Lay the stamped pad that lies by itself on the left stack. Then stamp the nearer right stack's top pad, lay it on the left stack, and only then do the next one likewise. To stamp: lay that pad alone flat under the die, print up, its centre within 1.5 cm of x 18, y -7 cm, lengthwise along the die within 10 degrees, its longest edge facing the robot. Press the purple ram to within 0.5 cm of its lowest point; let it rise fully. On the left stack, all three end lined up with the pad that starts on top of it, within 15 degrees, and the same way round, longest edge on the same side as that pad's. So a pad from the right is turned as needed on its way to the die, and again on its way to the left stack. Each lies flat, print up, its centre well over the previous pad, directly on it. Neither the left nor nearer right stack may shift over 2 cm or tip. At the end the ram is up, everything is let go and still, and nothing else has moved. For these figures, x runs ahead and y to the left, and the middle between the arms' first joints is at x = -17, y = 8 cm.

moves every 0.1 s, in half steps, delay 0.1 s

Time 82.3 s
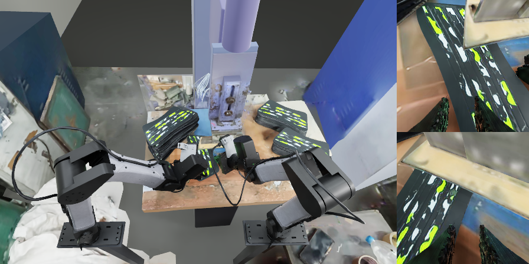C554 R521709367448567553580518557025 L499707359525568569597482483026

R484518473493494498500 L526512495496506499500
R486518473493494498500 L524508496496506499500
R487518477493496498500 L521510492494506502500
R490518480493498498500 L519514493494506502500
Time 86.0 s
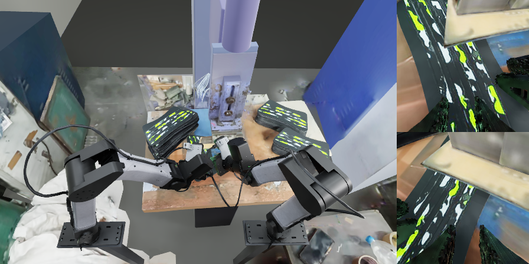C554 R516709365446566552579517559025 L503709359525570567597483482026

R504516484493498496500 L473496487
R504516484493498496500 L500500500500500500500
R504516484493498498500 L500500500
R503516482491496498500
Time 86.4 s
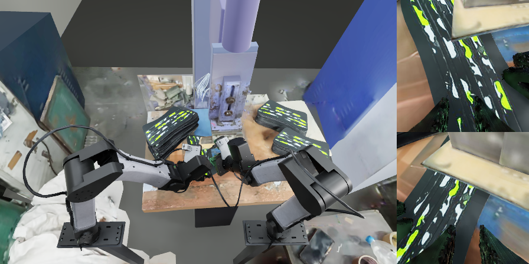C554 R516709365446566552579517559025 L502709359525570567597484482026

R504516484493498498500
R504516484493498496500
R504516484493498496500
R504516484493498498500 L498498501
R504516484493498496500 L500492500
R504516484493498496500 L500488500
R504516484493498498500 L500484500
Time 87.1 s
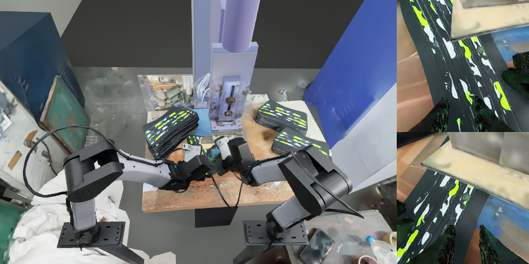C554 R516709365446566552579517559025 L502709359524571566597484482026

R504516484493498498500 L493484498
R504516484493498496500 L486484496
R504516484493498496500 L479484493
R504516484493498496500 L470484490
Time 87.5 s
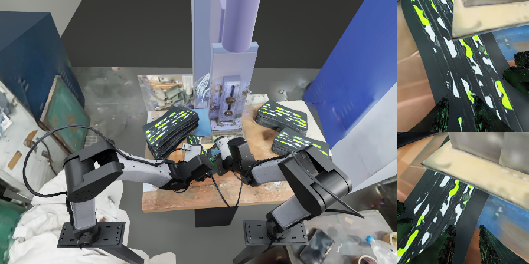C554 R516709365446566552579517559025 L501709358523571566597485482025

R504516484493498498500 L466484489
R504516484493498498500 L468484490
R504516484493498496500 L476482494502500493500
R504516484493498496500 L478480496504500493500
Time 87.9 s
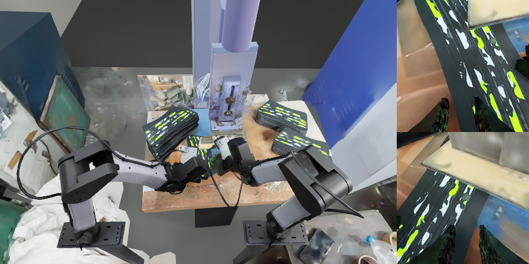C554 R516709365446566552579517559025 L497710356522572565597486482025

R504516484493498498500 L479478498504500493500
R504516484493498498500 L481478497504500493500
R504516484493498498500 L485478500504500493500
R504516484493498496500 L492478502504500491500
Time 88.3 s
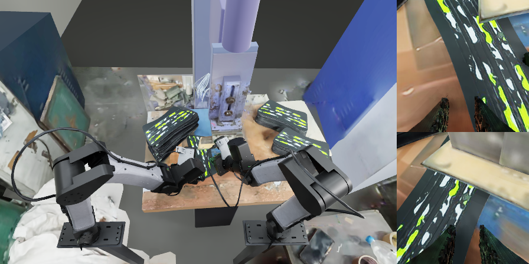C554 R516709365446566552579517559025 L495710355522573565597487482025

R504516484493498496500 L495478504504500491500
R504516484493498498500 L495478504504500491500
R504516484493498498500 L497478503504500493500
R504516484493498498500 L497478503506500492500
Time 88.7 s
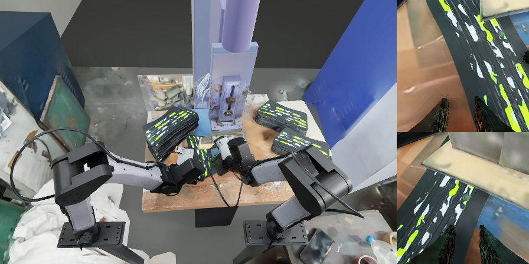C554 R516709365446566552579517559025 L495710355523573565597486481025

R504516484493498498500 L497478503506500492500
R504516484493498498500 L495478505506500492500
R504516484493498498500 L495478505506500492500
R504516484493498498500 L495478505506500492500
R504516484493498498500 L495478505504500493500
R504516486493498498500 L495478505504500493500
R503514487493498496500 L495478504504500493500
R503516487493498496500 L497478503504500493500
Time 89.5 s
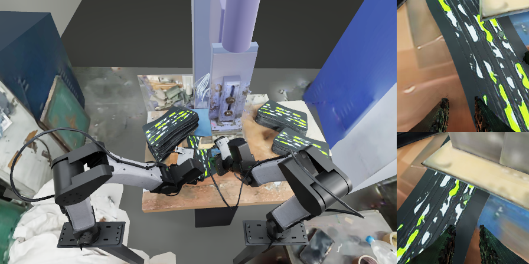C554 R516709365446566552579517559025 L495710355523573565597486481025

R503516487493498496500 L497478503504500493500
R503514487493498496500 L495478504504500493500
R504514486493498496500 L495478504504500493500
R504516486493498496500 L495478504504500493500
R503514487493498496500 L495478504504500493500
R503514487493498496500 L495478504504500493500
R503514487493498496500 L497480505504500493500
R503514487493498498500 L499488504505500495500
R503514487493498498500 L499496504
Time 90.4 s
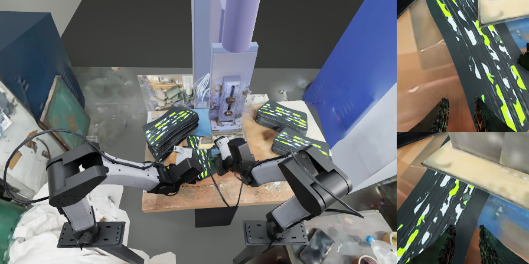C554 R516709365446566552579517559025 L494707355525571566597484481025

R503514487493498496500
R504516486493498496500 L499498504
R504516486493498496500 L499502504
R503514487493498496500 L499504502
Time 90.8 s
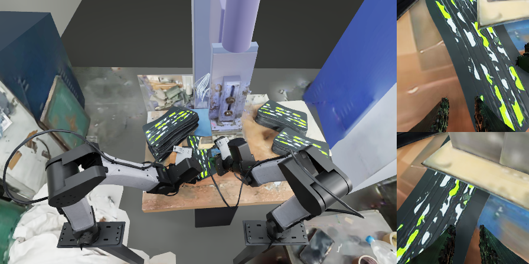C554 R516709365446566552579517559025 L495707355525571566597483481025

R504516486493498496500 L499508502
R503514487493498496500 L497512503
R503514487493498496500 L497514503
R504516486493498496500 L497516503
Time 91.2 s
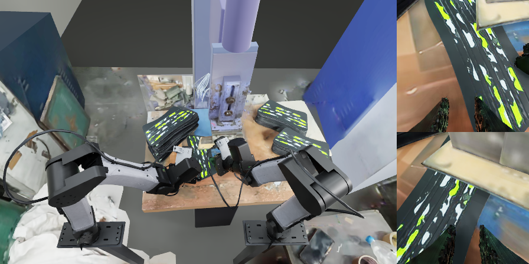C554 R516709365446566552579517559025 L495707355526570566597482481025

R503514487493498496500 L497520503
R503514487493498496500 L496524501
R503514487493498496500 L494526502
R503514487493498498500 L494530502
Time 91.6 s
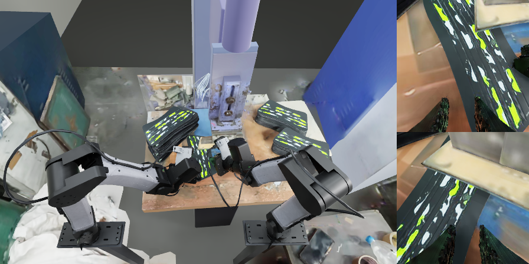C554 R516709365446566552579517559025 L495707355527569567596481481025

R503514487493498498500 L492534500498500507500
R503514487493498496500 L492536500498500507500
R503514487493498496500 L492538500498500509500
R504514486493498496500 L492538500498500507500
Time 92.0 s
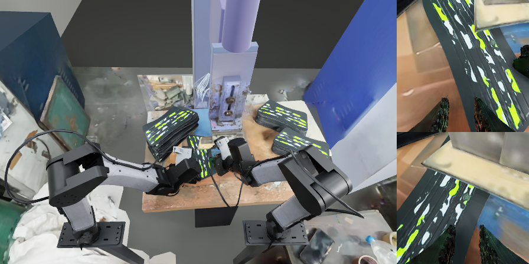C554 R516709365446566552579517559025 L495708355528569567596480481025

R503514487493498496500 L492538500498500507500
R503514487493498498500 L492538500498500507500
R503514487493498498500 L492538500498500507500
R503514487493498496500 L492540500498500507500
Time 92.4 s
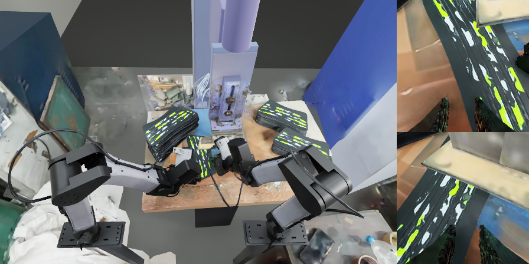C554 R516709365446566552579517559025 L495709355528569567596480481025

R504516486493498496500 L492540500498500507500
R503516487493498496500 L500500500500500500500
R503514487493498496500 L500500500
R503514487493498496500
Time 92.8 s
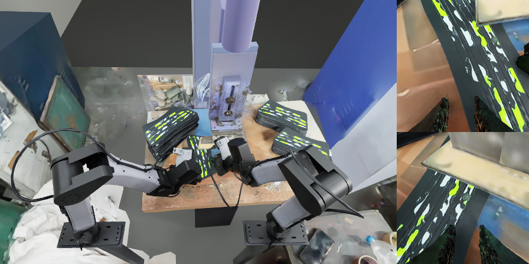C554 R516709365446566552579517559025 L496709356528568567596479481025

R504514486493498496500
R503514487493498496500 L498510501497502503500
R503514487493498498500 L500516500495506505500
R503514487493498498500 L500518500494508508500
R503514487493498496500 L501522502492508508500
R503516487491498496500 L505520503492506508500
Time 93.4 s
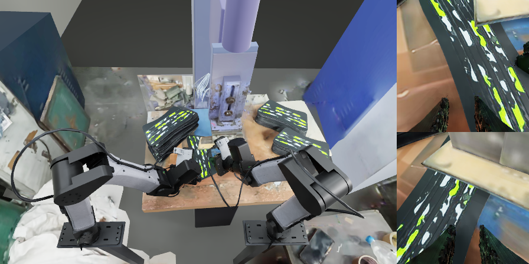C554 R516709365446566552579517559025 L496710356529568567596480479025

R502516485491498496500 L507520502492506508500
R500514485491498496500 L513522503494504508500
R500514485491500496500 L518520503494502508500
R500514484491500496500 L516522504496502507500
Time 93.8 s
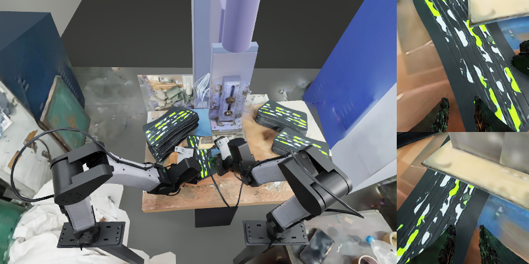C554 R516709365446566552579517559025 L497709356530570565595479478025

R500514484491500496500 L515522502496502507500
R500514484491500496500 L515524502496502509500
R500514484491500496500 L519522503496500509500
R499514482491500496500 L518524503496500507500
